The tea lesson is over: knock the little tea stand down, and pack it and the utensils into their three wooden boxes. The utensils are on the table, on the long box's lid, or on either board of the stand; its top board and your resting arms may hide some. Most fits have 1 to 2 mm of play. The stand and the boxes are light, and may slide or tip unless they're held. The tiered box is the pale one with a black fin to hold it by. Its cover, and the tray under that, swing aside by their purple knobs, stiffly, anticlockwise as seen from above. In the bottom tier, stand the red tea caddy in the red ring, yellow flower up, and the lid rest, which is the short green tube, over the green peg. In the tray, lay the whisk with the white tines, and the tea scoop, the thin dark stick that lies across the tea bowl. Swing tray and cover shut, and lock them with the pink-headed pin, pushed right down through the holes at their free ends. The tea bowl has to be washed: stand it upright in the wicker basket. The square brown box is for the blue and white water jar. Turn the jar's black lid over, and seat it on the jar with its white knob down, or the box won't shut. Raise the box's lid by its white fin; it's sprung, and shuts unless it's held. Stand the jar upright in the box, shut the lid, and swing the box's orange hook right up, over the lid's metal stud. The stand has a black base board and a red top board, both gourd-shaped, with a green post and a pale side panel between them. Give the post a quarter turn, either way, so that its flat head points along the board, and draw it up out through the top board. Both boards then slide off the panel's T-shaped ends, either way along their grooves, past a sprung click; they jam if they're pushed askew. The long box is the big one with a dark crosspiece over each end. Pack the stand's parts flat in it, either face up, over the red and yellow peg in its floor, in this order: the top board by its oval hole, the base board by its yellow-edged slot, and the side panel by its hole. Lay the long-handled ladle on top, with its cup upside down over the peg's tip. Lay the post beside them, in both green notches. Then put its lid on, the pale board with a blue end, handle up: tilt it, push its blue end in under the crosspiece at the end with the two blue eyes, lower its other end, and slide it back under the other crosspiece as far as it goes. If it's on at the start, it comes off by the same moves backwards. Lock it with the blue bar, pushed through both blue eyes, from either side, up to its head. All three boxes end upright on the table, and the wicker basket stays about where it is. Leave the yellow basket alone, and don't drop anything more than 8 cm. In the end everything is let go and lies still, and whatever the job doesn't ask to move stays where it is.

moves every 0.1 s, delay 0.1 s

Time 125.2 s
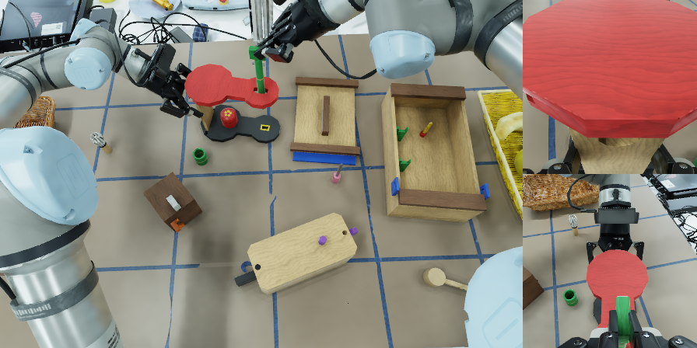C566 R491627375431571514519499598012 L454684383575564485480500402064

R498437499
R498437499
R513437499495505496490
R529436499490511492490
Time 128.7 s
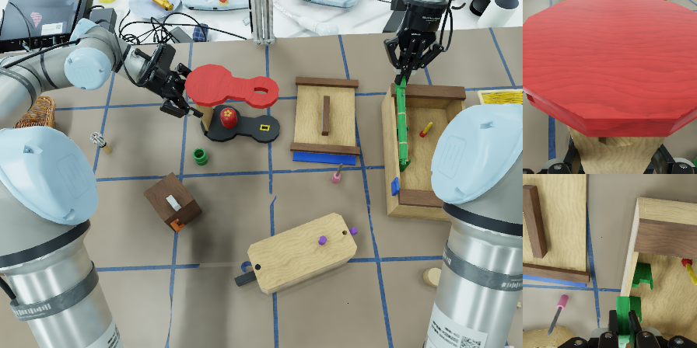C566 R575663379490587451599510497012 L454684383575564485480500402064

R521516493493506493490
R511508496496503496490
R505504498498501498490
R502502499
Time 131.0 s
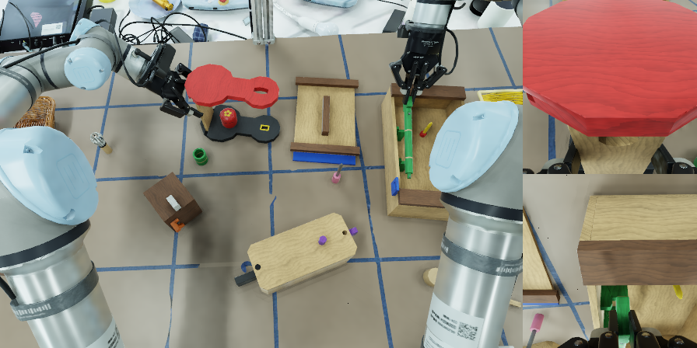C566 R583678377493583444599501489012 L454684383575564485480500402064

R500507499
R500507499
R500506500
R500505500
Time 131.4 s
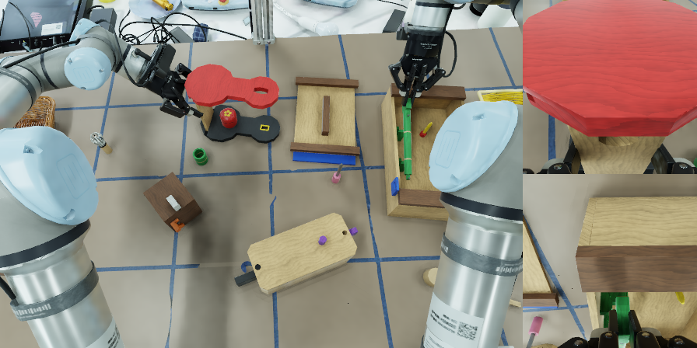C566 R583679377493583444599501489012 L454684383575564485480500402064

R500505500
R500505500
R500505499
R500505499
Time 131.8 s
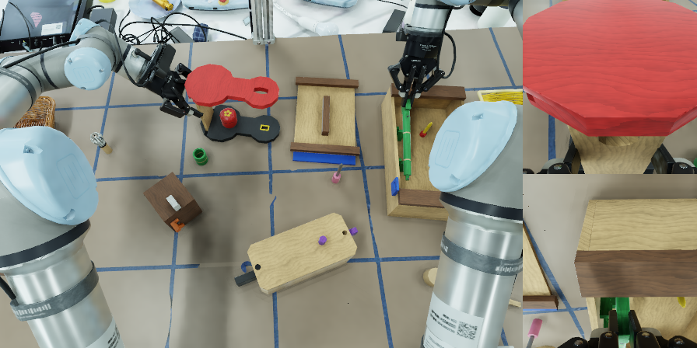C566 R583680377493583444599501489012 L454684383575564485480500402064

R500505499
R500505500
R500505500
R500505500
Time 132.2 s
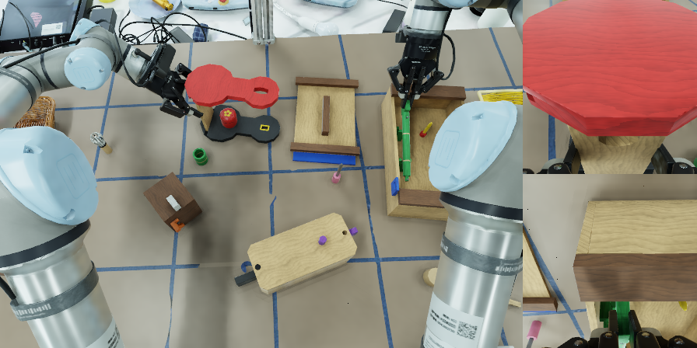C566 R583681377493583444599501489012 L454684383575564485480500402064

R500504500
R500503499
R500502499
hold
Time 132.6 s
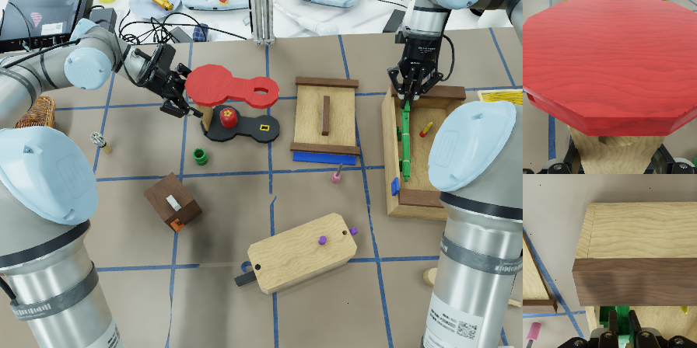C566 R583682377493583444599501489012 L454684383575564485480500402064

hold
hold
hold
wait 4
R500499500500500500514
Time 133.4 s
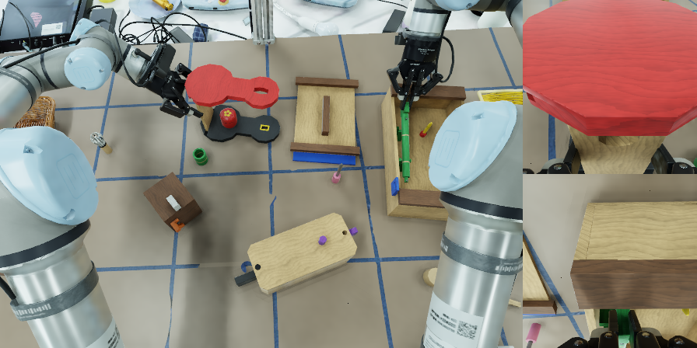C566 R583683376493583444599501489012 L454684383575564485480500402064

R500500500500500500507
R500500500500500500507
R500500500500500500507
R500493505
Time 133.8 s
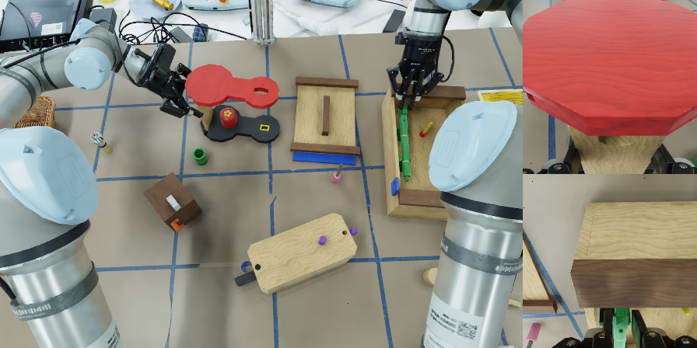C566 R583683376493583444599501489020 L454684383575564485480500402064

R501486510
R502479515
R502476518
R486466514501508497540
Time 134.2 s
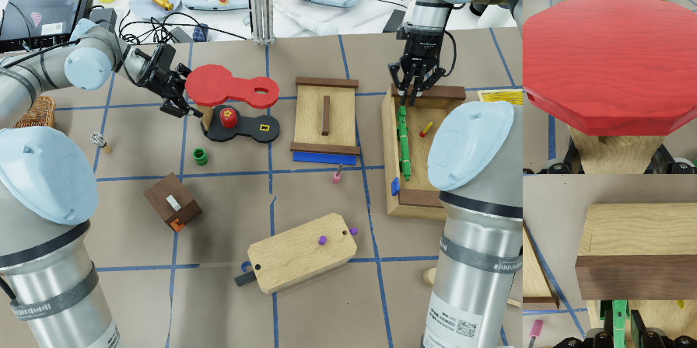C566 R583679378493583445599501489019 L454684383575564485480500402064

R469456509503515495540
R454448504505523492540
R443442501506527491540
R438437500507530490538
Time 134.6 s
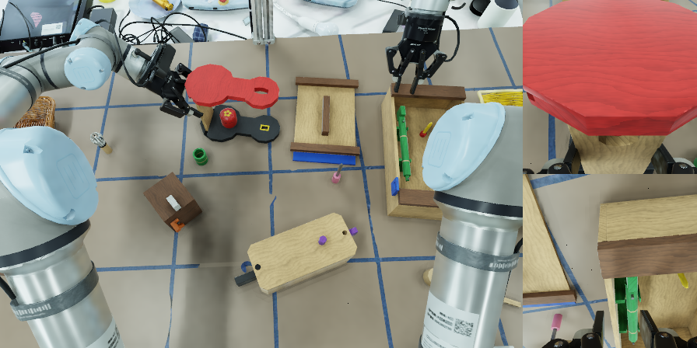C566 R577670381490584447598498479043 L454684383575564485480500402064

R436437499507531490522
R435437498507532490515
R435436498507532490514
R434436498507532490500
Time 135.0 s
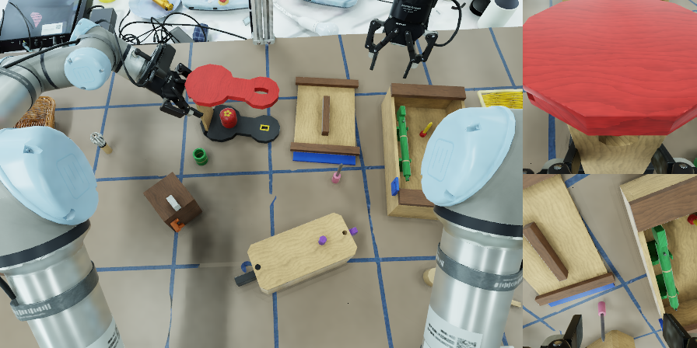C566 R563655381485588456589492454073 L454684383575564485480500402064

R434436498507532490500
R450451498505524492500
R450451499505524492500
R449449499506525492500
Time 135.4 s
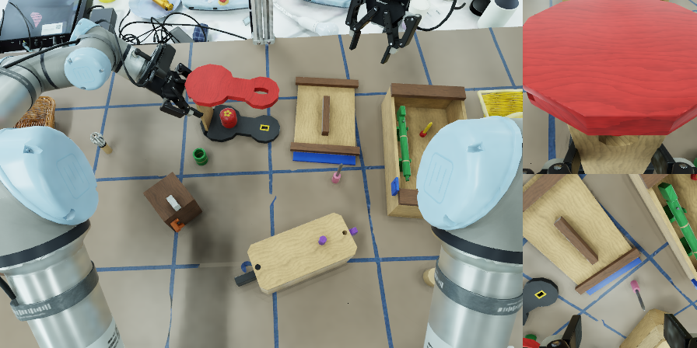C566 R548640380482592465574489433074 L454684383575564485480500402064

R444445499506527491500
R440440499507529490500
R437437499507531490500
R436436498507531490500
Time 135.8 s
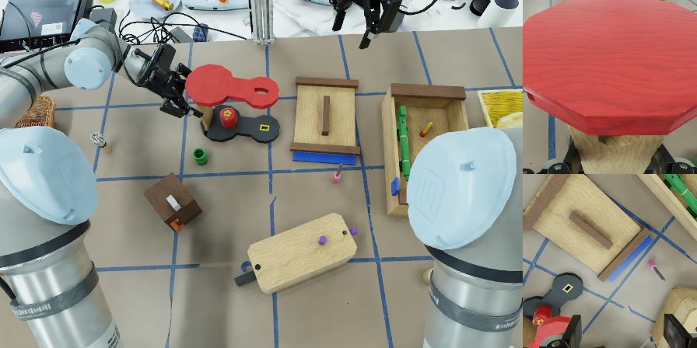C566 R535627380483595473556487418074 L454684383575564485480500402064

R451451498506524492500
R466469499504516495500
R481484499502509497500
R490493500501505498500
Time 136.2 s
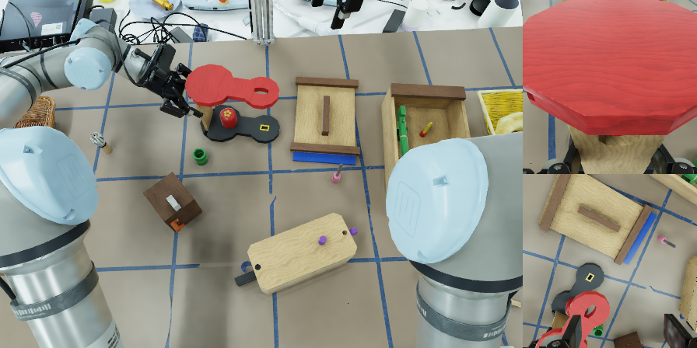C566 R523614380484597482537489408074 L454684383575564485480500402064

R495498500
R497500500
R499501500
R499502500
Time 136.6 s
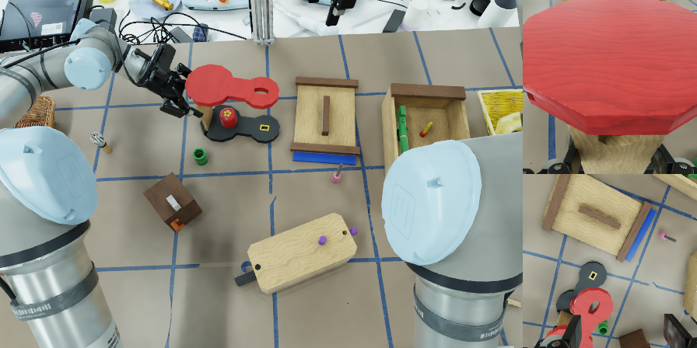C566 R521613380485597483534489407074 L454684383575564485480500402064

R499502500
R499502500
R499502500
R499502501
R500502501
R500502501
R500502501
R500502500
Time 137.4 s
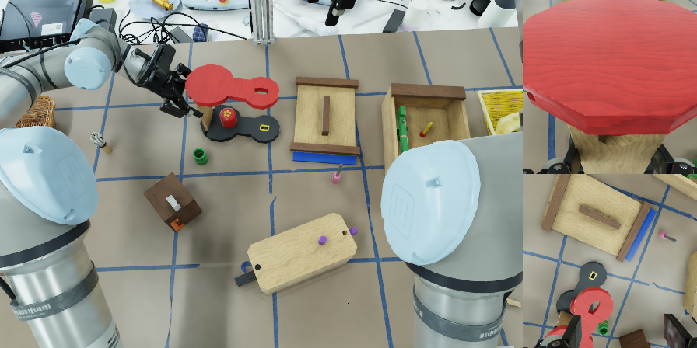C566 R521613380485597483534489407074 L454684383575564485480500402064

hold
hold
hold
hold
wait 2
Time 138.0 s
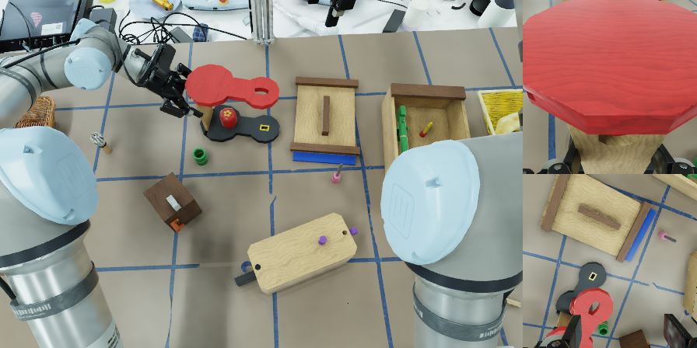C566 R521613380485597483534489407074 L454684383575564485480500402064

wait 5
R497502501
R489509503500503498500
R477520506501508496500
R463533509502513494500
R449547510502518492500
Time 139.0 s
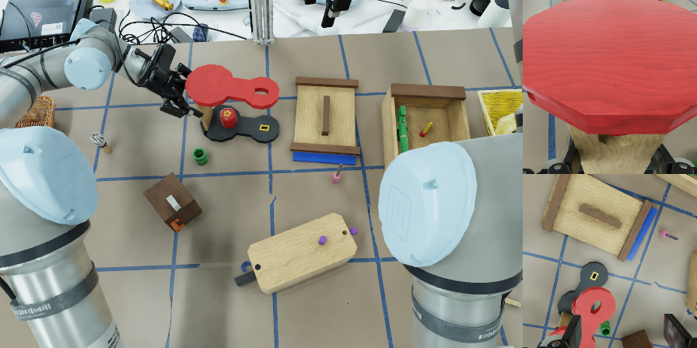C566 R519614380486598484531489406074 L454684383575564485480500402064

R437557509503522491500
R427565506504525490500
R421569502506527490500
R419570498507528491500
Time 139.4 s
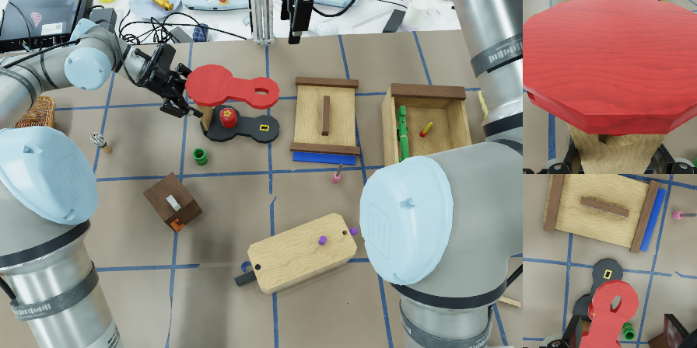C566 R505626382491599489514490401074 L454684383575564485480500402064

R422568494507527492500
R429562490507525494500
R440553489506521495500
R455541490505516497500
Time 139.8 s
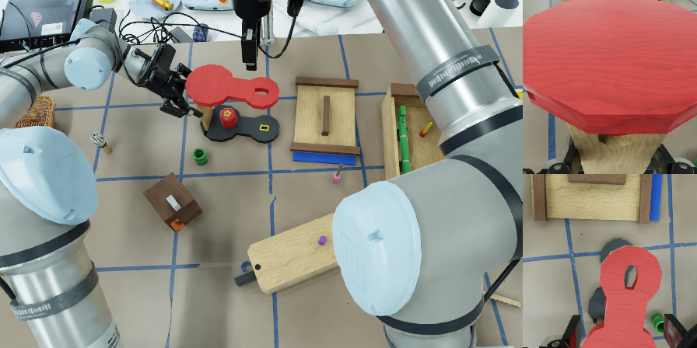C566 R486642381496600496491496400074 L454684383575564485480500402064

R471528493503510498500
R483518496501506499500
R491511498
R496507499
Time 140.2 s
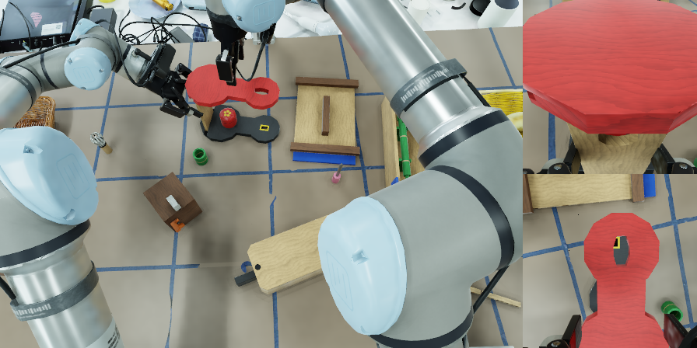C566 R477649379498600500481500402074 L454684383575564485480500402064

R498505499
R499504500
R500503500
R500503500
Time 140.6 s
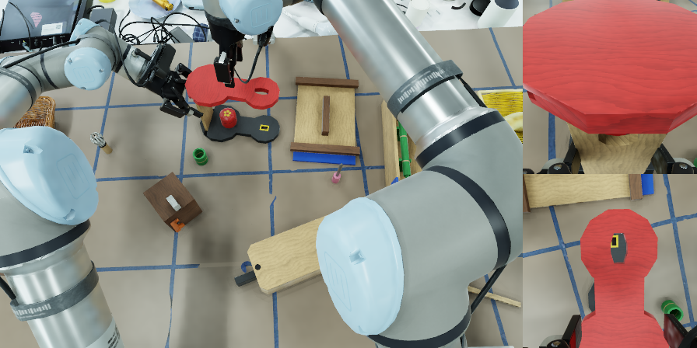C566 R477650379498600500480499402074 L454684383575564485480500402064

R500503500
R500503500
R500503500
R500503500
R500502500
R500502500
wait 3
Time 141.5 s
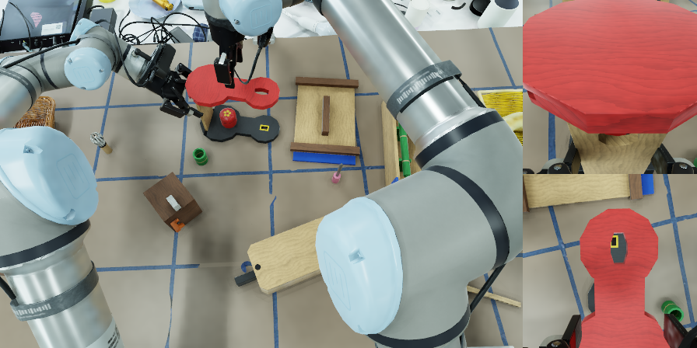C566 R477651379498600500480499402074 L454684383575564485480500402064

hold
R500505500
R501510500
R501514500
R501516500
R501513500
R501512500
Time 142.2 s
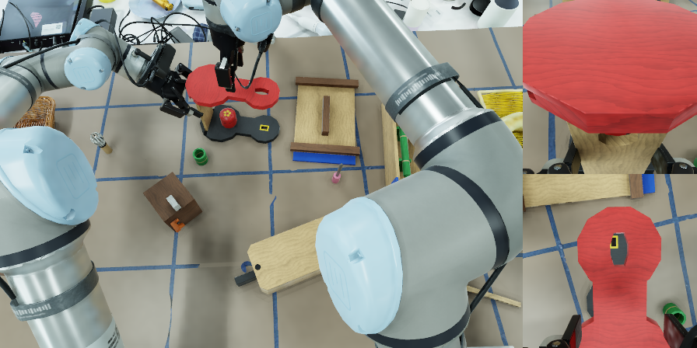C566 R477654379498600499480499402074 L454684383575564485480500402064

R501511500
R501510500
R501509501
R500509501
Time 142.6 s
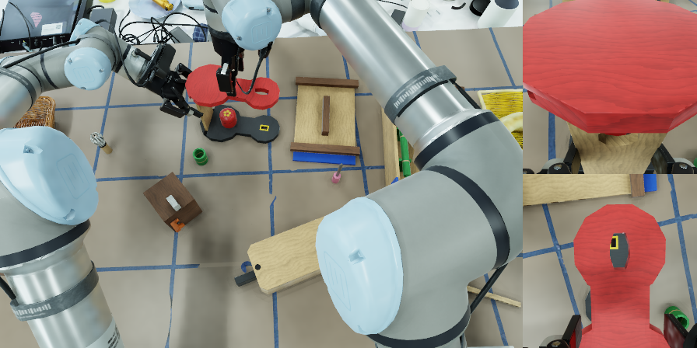C566 R477658379498600499480499402074 L454684383575564485480500402064

R500506501
R500506501
R500506500
R500506500
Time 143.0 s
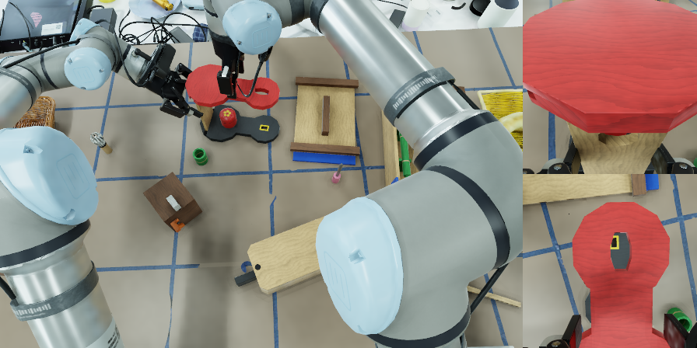C566 R477660379498600499480499402074 L454684383575564485480500402064

R500506500
R501506500
R500505500
R500505500
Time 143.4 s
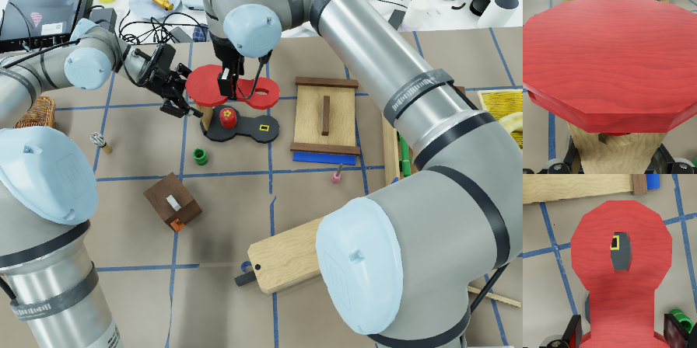C566 R477661379498600499480499402074 L454684383575564485480500402064

R500505501
R500504501
R500504501
R500504500
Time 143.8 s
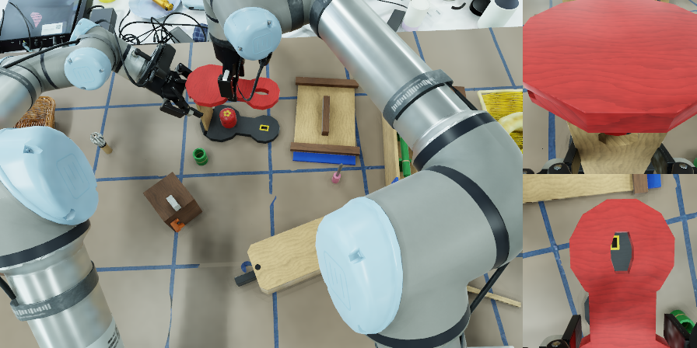C566 R477662379498600500480499402074 L454684383575564485480500402064

R501503500
R501503500
hold
R500499500501500501460
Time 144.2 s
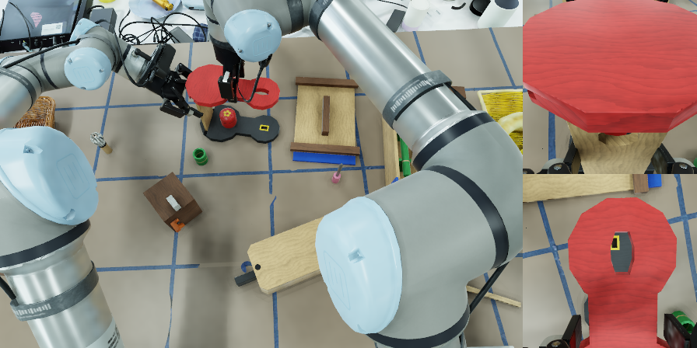C566 R477663379498600499480499402074 L454684383575564485480500402064

R500498500501500501460
R500497500501500501460
R500495501
R501496501500500500460
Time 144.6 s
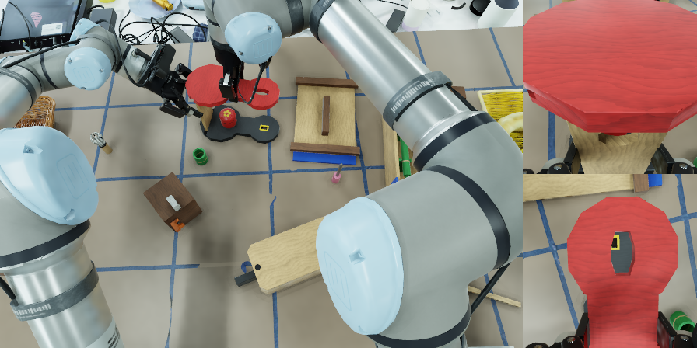C566 R477664379498600500480499402057 L454684383575564485480500402064

R501496501500500500460
R501495501500499499460
R501495501500499498490
R501495502500499497490
